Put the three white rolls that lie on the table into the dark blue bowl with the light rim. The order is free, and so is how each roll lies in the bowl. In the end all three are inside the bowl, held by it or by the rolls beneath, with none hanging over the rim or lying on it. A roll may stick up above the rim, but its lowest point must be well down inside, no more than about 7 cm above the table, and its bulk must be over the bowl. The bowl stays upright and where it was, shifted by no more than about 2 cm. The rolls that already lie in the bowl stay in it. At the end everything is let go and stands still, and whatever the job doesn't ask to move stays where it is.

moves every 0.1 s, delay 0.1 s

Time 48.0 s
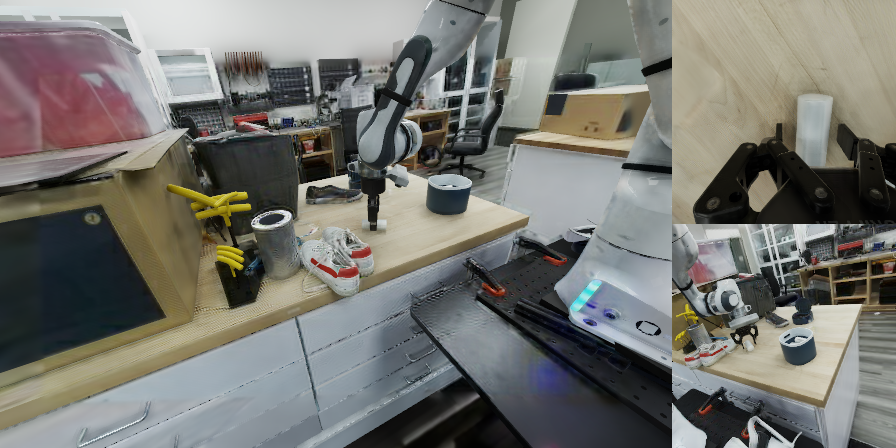C528 R524601426500600500481500402062e579453368

R500499498
R500499498
R500499498
R501499498
R501499499
R501499499
R501499499
R501499499
R502499499
R502499499
R502499499
R502499499
R502499499
R502499499500500500460
R501498500500500500460
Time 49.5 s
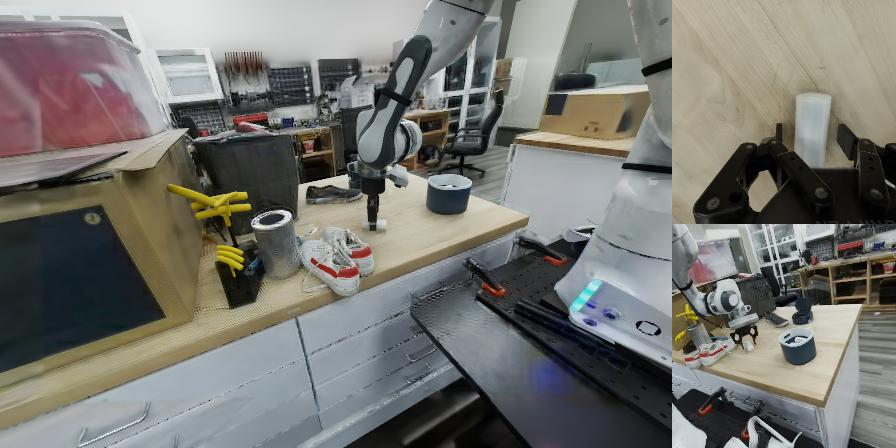C528 R523601426500600500480500402061e579453368

R501498500500500500460
R500499500500500500460
R500500500500500500461
R500500500500500500471
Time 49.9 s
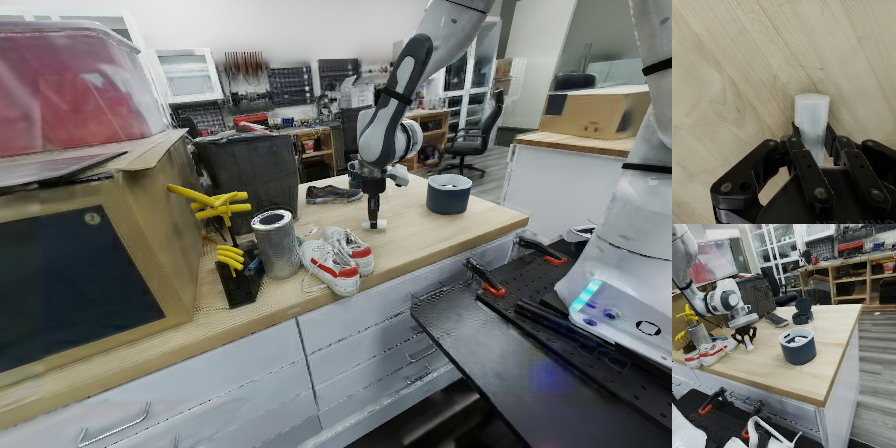C528 R524601426500600500480500402028e579452368

R500500500500500500472
R500500500500500500472
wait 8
R500485500
R500470500
R503451500500499500490
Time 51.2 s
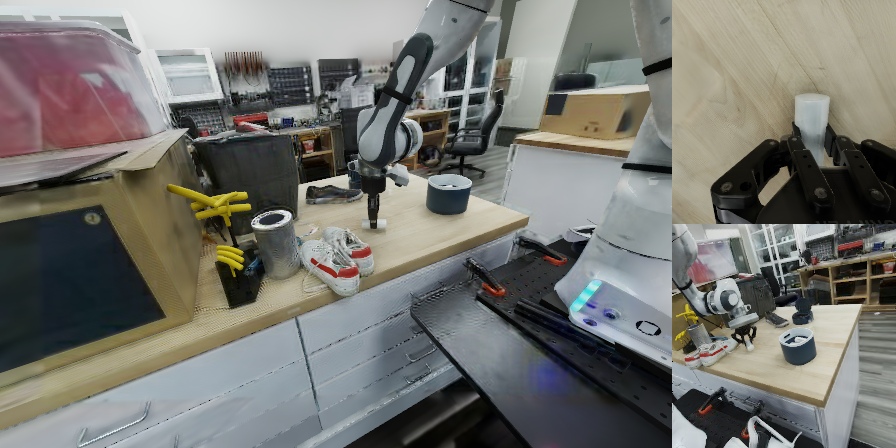C528 R523600426500600500480500402028e580452367

R507438500499497499490
R520434503499496499490
R531436506500495499490
R542450509500495499490
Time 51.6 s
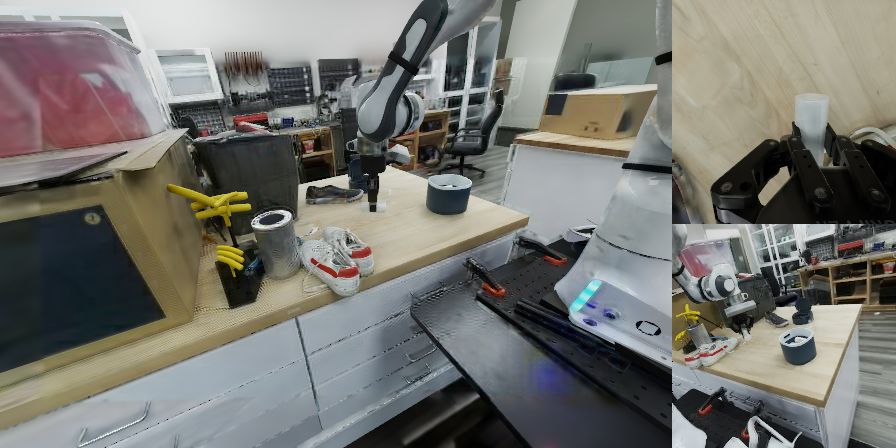C528 R524583427499600500483500402028e587445361

R547464510500495498490
R546475510500495498490
R546484511500495498490
R547489513500494498490
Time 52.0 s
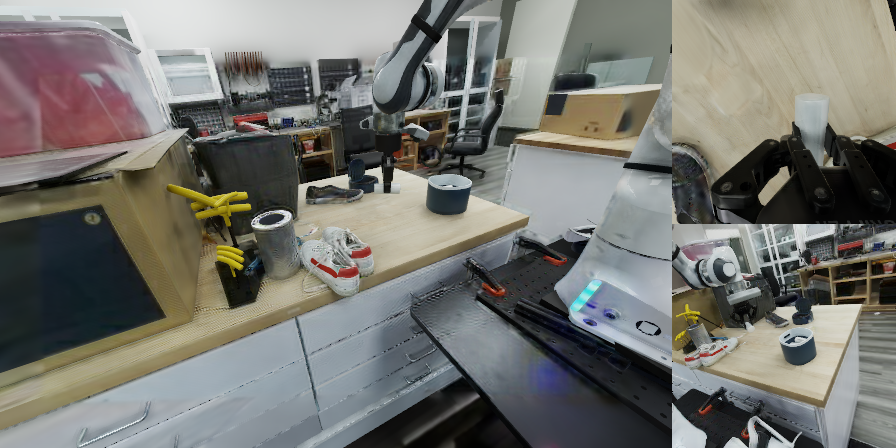C528 R536571431498600500487500401028e597440355

R545491513500494498490
R546493514500494498490
R547495515500494498490
R545496514500495498490
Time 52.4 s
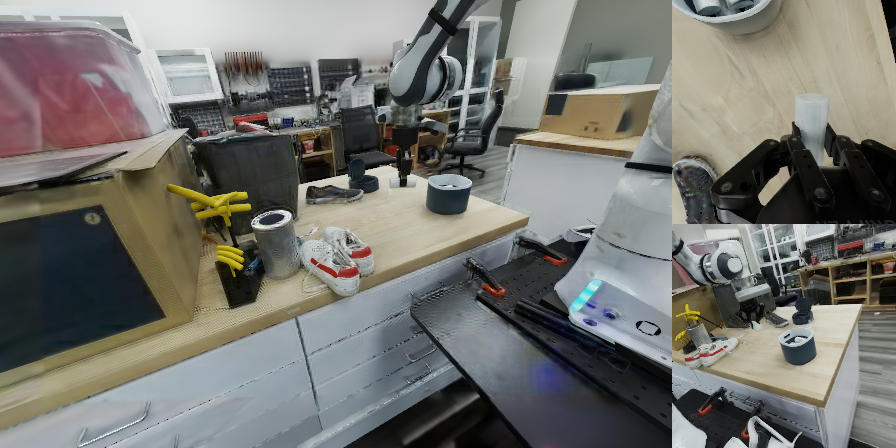C528 R549569435499600500492499400028e602438353

R546496515500495498490
R547497515500495498490
R544497514501495498490
R545497515501495498490
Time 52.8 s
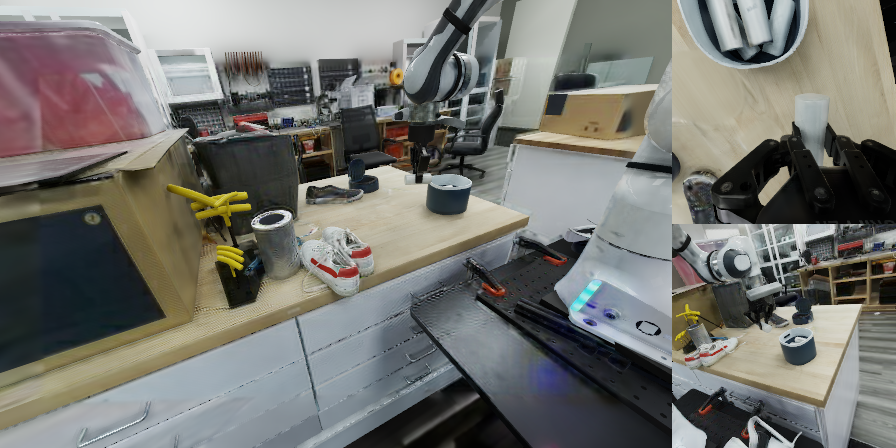C528 R563569439499600499496499400028e606437352

R546496516501494499490
R537496514501495499490
R537497514501496499490
R537497515501496499490
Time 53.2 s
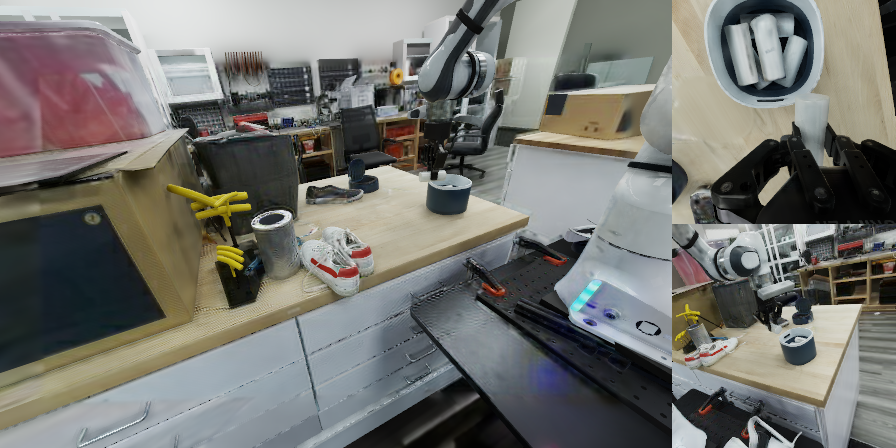C528 R575569443499600499501499400028e609437352

R528497511501497499490
R528499512501497499490
R527500512500497499490
R522500511
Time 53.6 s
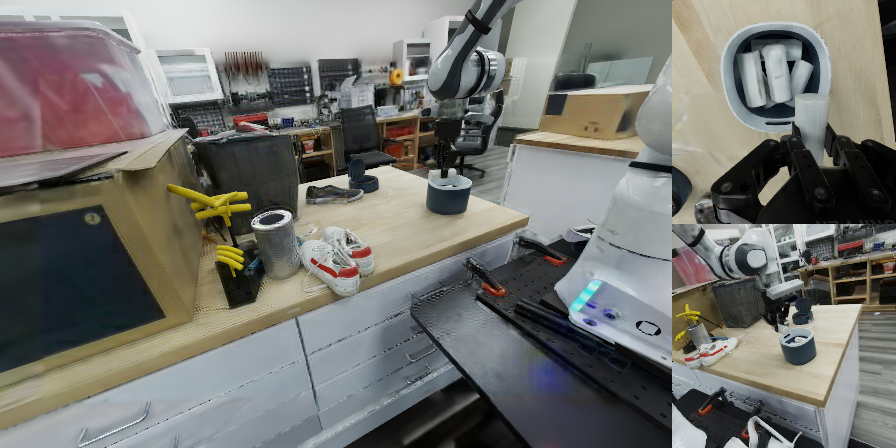C528 R584569446499600499504499400028e610437352

R521502511
R518503510
R517505510500499499490
R514505510
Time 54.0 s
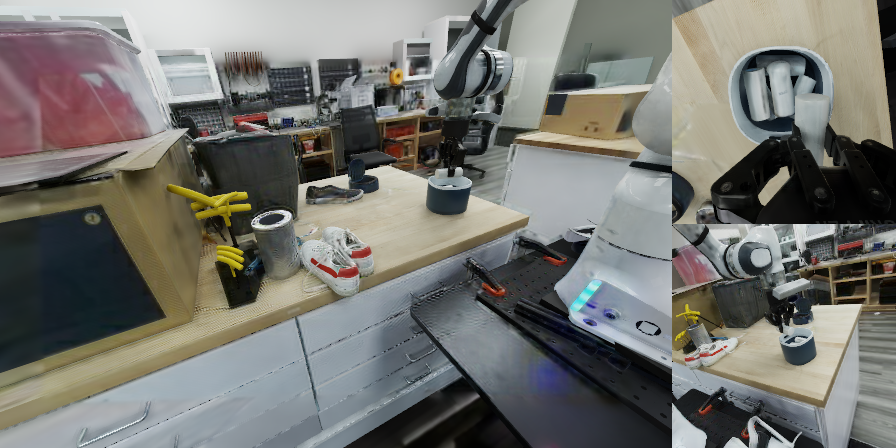C528 R590569447499600499505499400028e611437352

R512507510
R510508510
R509508510
R509509511
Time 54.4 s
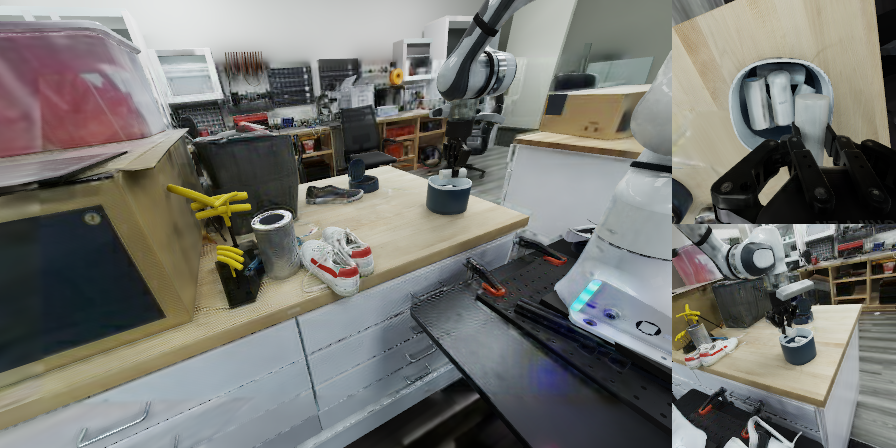C528 R593571447499600498506499400028e612437353

R509509512
R507507512
R505506512
R503504511
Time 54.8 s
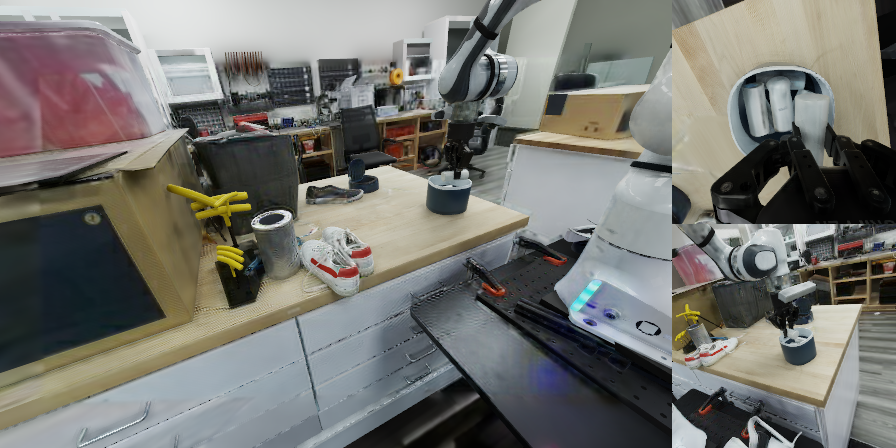C528 R595572447499600498506498400028e611437354

R502503511
R502502511
R502502511
R501502510
